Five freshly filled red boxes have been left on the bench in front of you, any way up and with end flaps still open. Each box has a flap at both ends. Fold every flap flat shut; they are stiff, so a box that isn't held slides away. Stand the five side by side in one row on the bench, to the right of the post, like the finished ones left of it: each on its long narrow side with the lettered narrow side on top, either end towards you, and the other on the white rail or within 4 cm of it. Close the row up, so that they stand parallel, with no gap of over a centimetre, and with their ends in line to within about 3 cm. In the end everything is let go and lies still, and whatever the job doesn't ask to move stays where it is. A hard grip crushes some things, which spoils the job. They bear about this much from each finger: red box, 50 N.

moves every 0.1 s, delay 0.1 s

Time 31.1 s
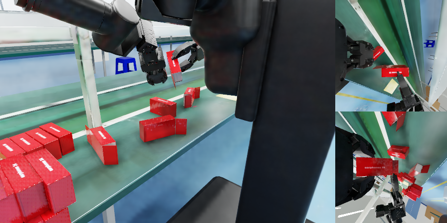C522 R504545481417544465486424437064e628470502 L490558455512569571597477507000e429479352

L515522519
L525507513
L532496507
L535488508
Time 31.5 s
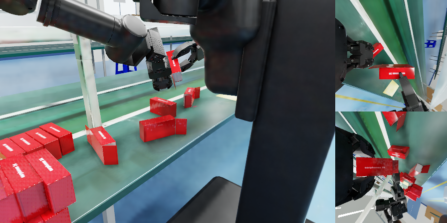C522 R504545481417544465486424437064e628470502 L496564461510570571597478508000e428485367

L535484511
R500500499 L528484512
R500501499 L521485512
R500502499 L510491508
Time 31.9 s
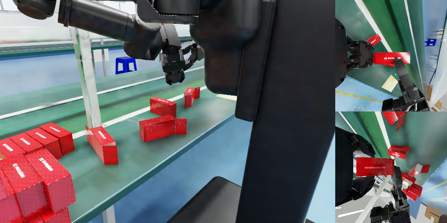C522 R504545481417544465486424437064e629470502 L508559465511570571597477507000e430486380

R501502498 L503495505
R501501499 L499500492500499500540
R501501500 L498500481501499500540e496509481
L498489480499500499540e495497478
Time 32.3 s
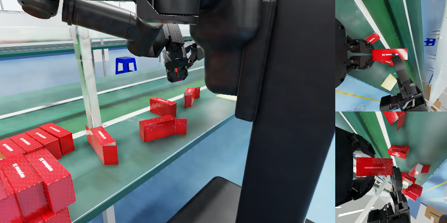C522 R504545481417544465486424437064e629470502 L509557465511569572597477507016e430485381

L498481485497500499540
L496475494499500500531
L497480494499501500520
L498488497500501500508
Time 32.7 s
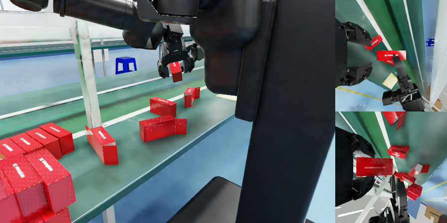C522 R504545481417544465486424437064e629470502 L508550459512571569597476508063e429482375

R501502498 L499491503499500500500
R501504496 L500493505497500500500
R501504495 L499491508498501500500
R501503496 L499493506498501500500
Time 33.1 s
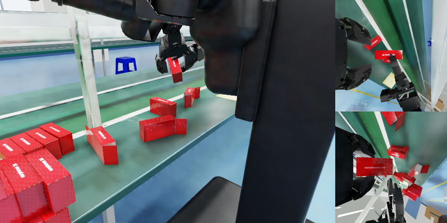C522 R504546481417544465486424437064e628470502 L508547460513573567597476508068e429477375

R501502496 L499494506e501498502
R501502496 L500495505499501500500e500500502
R501503496 L500496504498500500500
R500503497 L499495504498500500500
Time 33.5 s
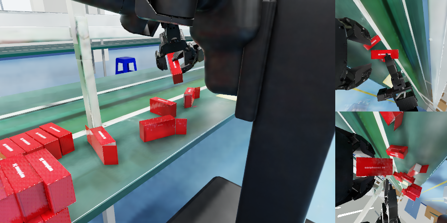C522 R504547479417544465486424437064e628470502 L508545462514575565597476507068e429475376

R500502497 L499496503
R500501498 L499498502
hold
hold
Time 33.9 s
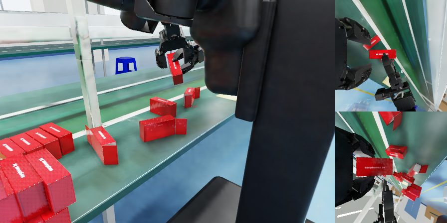C522 R505547479417544465486424437064e628470503 L508544463514576564597477507068e430474377

hold
L501510511
L502521521
L503523519499499499500
L503520514
L502511508499500499460
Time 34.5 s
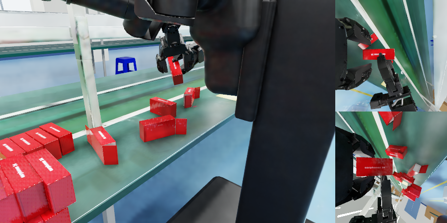C522 R505547479417544465486424437064e628470503 L508550470513576564597477507068e431477383

L501505503499500499460
L500502501500500500460
L501501500500500500460
L501501499500500500461
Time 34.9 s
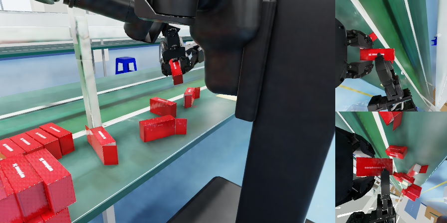C522 R504547479417544465486424437064e628470503 L508552472514576563597476508040e432478386

L501501499500500500461
R501499500500500500519 L501501499500500500461
R501499500500500500519
R506496502500500500517
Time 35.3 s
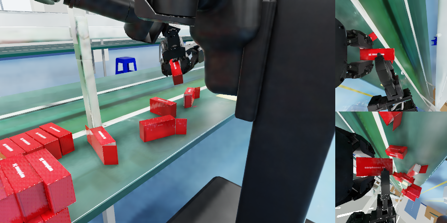C522 R505547479417544465486424437069e629469502 L509552471514576563597476508040e432478386

R512494506500500500509
R521490510
R527487512
R522490510 L493504494494494499490
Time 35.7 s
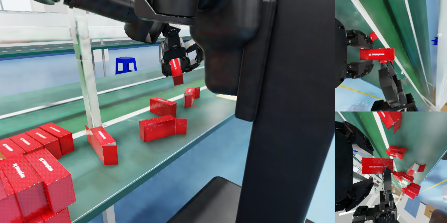C522 R511544481417544464487423437082e630463498 L509552471514576563597476508040e432478386

R514494506 L486510487488489498490
R508501505506494498486 L485510486487488498490
R505506506511487496486 L483510487487487498490
R502505509513485496488 L483510486487487498490
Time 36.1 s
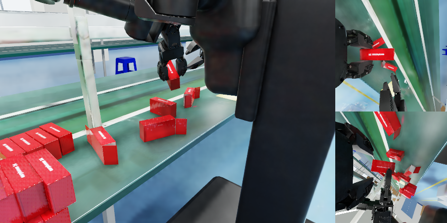C522 R517543483421548462489427432077e632457494 L504556465507586551594477525040e432478386

R502505509513486496494 L483510486487487498490
R502505508512486496500 L484510486487487498490
R502506508512485496500e495517512 L484511486487486498490
R501506508512485497500e495519512 L484511486487486498490
